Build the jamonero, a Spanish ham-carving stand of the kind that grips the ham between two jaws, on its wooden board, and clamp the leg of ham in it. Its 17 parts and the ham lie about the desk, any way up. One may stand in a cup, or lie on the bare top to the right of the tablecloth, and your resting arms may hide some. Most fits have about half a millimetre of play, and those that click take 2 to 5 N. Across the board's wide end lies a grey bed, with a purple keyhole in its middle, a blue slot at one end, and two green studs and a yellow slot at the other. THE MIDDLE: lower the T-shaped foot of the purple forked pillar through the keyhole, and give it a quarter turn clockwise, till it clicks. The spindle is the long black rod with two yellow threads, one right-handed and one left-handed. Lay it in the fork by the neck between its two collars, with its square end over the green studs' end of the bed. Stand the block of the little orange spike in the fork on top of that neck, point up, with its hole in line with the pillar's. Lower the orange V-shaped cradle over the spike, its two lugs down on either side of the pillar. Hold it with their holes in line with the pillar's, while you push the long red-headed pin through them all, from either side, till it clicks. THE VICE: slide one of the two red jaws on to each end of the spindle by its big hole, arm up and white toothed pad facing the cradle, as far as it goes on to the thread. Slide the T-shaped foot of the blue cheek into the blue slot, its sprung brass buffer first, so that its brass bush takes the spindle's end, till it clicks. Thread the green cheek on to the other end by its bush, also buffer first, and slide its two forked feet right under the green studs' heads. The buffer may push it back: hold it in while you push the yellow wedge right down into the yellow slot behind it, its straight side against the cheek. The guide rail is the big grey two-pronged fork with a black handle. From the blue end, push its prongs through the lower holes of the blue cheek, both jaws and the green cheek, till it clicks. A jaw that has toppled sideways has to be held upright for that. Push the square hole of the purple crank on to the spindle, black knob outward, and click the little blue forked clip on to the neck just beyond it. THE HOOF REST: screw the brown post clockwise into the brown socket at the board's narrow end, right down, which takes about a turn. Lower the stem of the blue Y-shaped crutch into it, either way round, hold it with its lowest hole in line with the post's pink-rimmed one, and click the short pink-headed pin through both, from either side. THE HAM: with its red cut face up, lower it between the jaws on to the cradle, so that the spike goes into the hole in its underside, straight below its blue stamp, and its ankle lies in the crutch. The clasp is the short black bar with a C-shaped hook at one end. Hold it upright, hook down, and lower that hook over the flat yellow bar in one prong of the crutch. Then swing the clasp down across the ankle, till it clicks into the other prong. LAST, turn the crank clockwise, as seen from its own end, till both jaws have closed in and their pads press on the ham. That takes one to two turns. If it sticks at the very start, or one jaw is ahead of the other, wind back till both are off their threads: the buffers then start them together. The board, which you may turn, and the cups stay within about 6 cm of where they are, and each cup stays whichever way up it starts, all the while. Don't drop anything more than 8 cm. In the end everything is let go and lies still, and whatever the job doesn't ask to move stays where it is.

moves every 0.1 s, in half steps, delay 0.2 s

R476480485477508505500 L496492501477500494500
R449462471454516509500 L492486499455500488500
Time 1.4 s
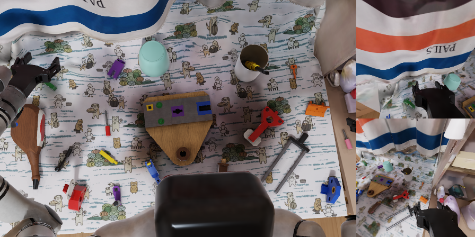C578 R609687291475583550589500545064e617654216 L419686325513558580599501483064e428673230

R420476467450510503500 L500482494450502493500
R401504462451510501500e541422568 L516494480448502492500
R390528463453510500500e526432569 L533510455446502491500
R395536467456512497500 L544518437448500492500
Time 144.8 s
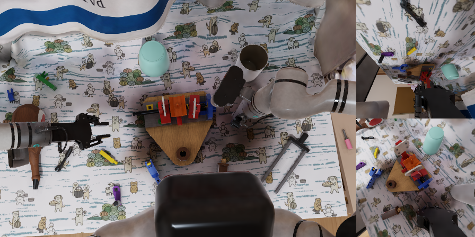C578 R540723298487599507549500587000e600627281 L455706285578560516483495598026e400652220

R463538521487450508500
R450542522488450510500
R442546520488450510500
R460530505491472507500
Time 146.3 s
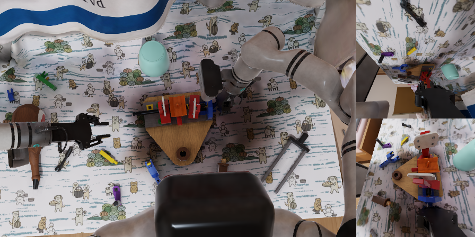C578 R529735307481597485489513598000e581637286 L455706285578560516483495598026e400652220

R496500499
R494500498
R494500498
R494500500
R494500500
R496500501
R496502501502500501500
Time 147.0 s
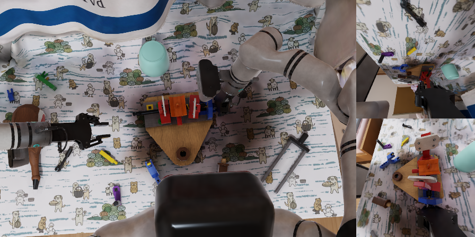C578 R528735307481597484488514598000e580637286 L455706285578560516483495598026e400652220

R494502500
R494500500
R494500500
R492500499
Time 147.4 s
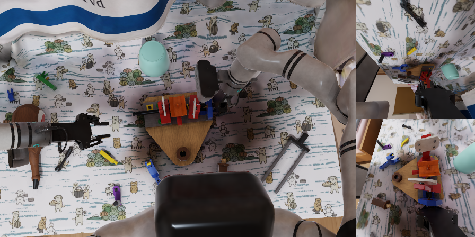C578 R527735307481597485489513598000e580637286 L455706285578560516483495598026e400652220

R492500499
R492500499
R492500499499500502500
R492500499
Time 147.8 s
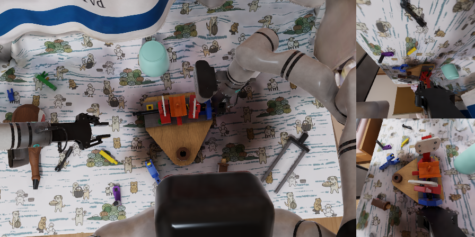C578 R526735306481597485488513598000e579637286 L455706285578560516483495598026e400652220

R490500499
R490500499
R492500499
R492498499
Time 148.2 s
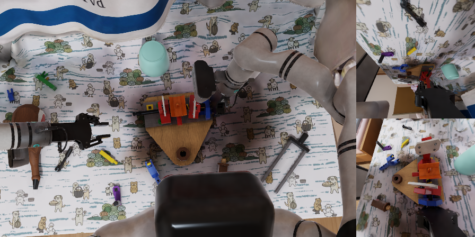C578 R525735306480597484488513598000e578638286 L455706285578560516483495598026e400652220

R490498499501500503500
R489500500
R489500500
R489500500
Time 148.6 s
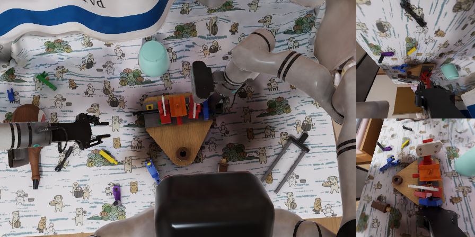C578 R524735306480597484488513598000e578638286 L455706285578560516483495598026e400652220

R491498501
R491498501
R489498500
R487498500501500504500
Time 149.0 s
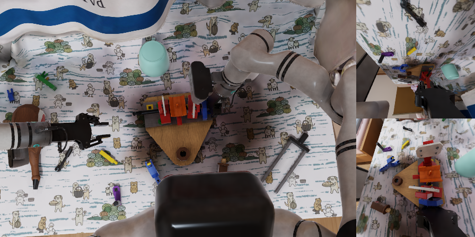C578 R523735306480597484488513598000e577638286 L455706285578560516483495598026e400652220

R489498500
R492500499
R492500499
R489500500
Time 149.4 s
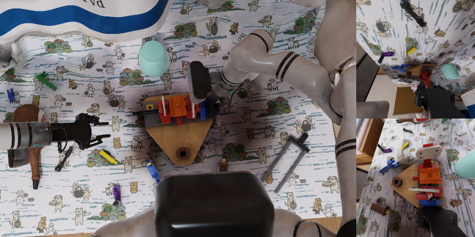C578 R521734306478596485488513598000e577638286 L455706285578560516483495598026e400652220

R487498500
R488498498
R488498498
R490498499
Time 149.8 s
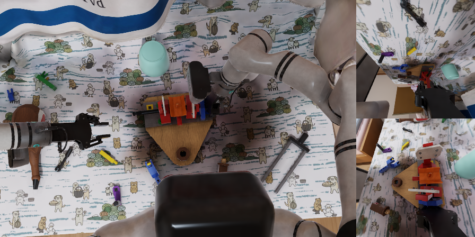C578 R521735306479597485488513598000e577638286 L455706285578560516483495598026e400652220

R490498499
R488498498
R488498498
R490498499
R490498499
R506494494501500509500 L474512520509506522500
R524492487502502511500 L447524542521512543500
R548468466504508529500 L433526557527516554500
R568446452508512543500 L432528554525516556500
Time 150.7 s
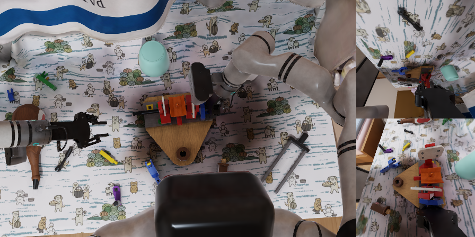C578 R521734305477596485487512598000e579638286 L454707285575564516485493599026e400651220

R600438453507516545500 L432526554521518554500
R605438457508514543500 L432526554518520555500
R609438463507516541500 L434524555514522556500
R608436465504516542500 L434522555512524555500
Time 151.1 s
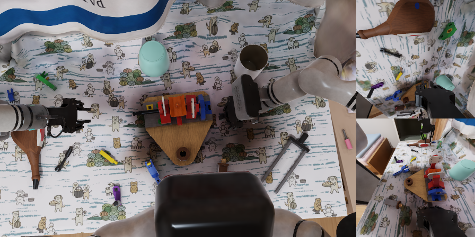C578 R533722295447584491488503599000e611639266 L438714297544587522506473596026e397645228

R595438479502516547500 L434520559510526555500
R579442494503516552500 L437520558508526556500e521496565
R539466499499512533500 L437520558503526556500e530500570
R508490496496506511500 L440524555499526555500
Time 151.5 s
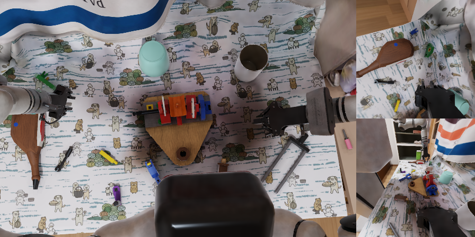C578 R551710291425567500495494600000e625639243 L426719306515596523530473591026e397641237

R496498499 L439522557496524554500
L440520555494524553500
L470508536497516531500
L497500514499506508500
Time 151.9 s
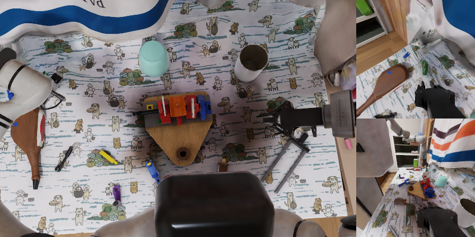C578 R556706291417555504501494600000e624642239 L412724317481595523553491584026e404641252

hold
hold
hold
hold
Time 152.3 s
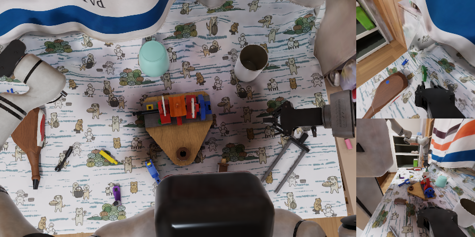C578 R556706291417555504501494600000e624642238 L408725321469592523559500580026e408642257

L494518504
L491530507500498500500
L493532508
L495522507
L495518507
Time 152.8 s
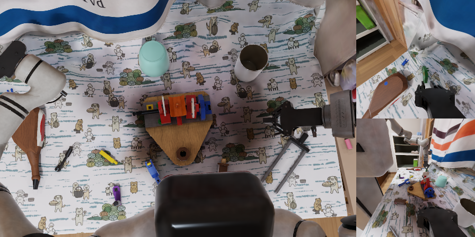C578 R556706291417555504501494600000e624642238 L407728322469592522559500581026e409643257

L496516505
L498514506
L496514505
L496512505
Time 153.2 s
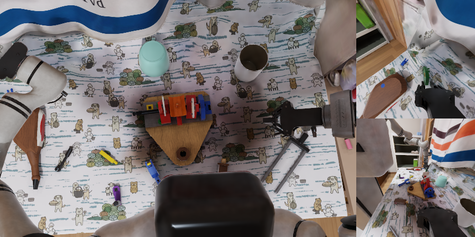C578 R556706291417555504501494600000e624642238 L406732323469593522559500581026e410644257

L499508504
L499508504
L499508504
L499506504502498501473
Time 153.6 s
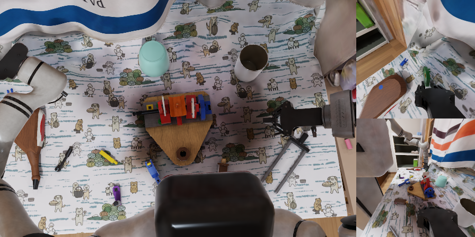C578 R556706291417555504501494600000e624642238 L405734323469593522559500581026e411645258

L501502503502498501473
L501500503500500500484
L501500503500502500489
L502500501500500500489
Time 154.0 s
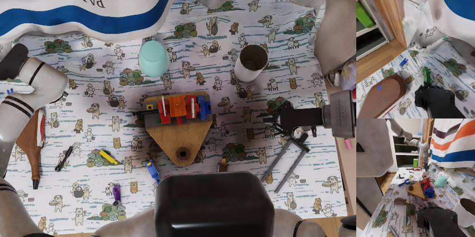C578 R556706291417555504501494600000e624642238 L404735324469592522558500582012e412646258

L500500500500500500489
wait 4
L518478496501506498490
L538456490501512498490
L571466474498522499490
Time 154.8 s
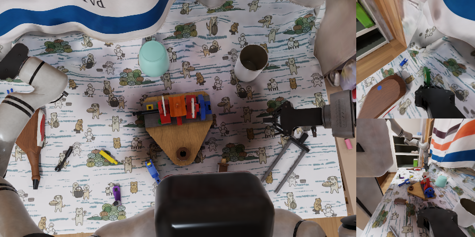C578 R556706291417555504501494600000e624642238 L405735323469592523559500581012e411646258

L596486458496530499490
L611496446496534499490
L608494443498534499490
L607494439500534500490
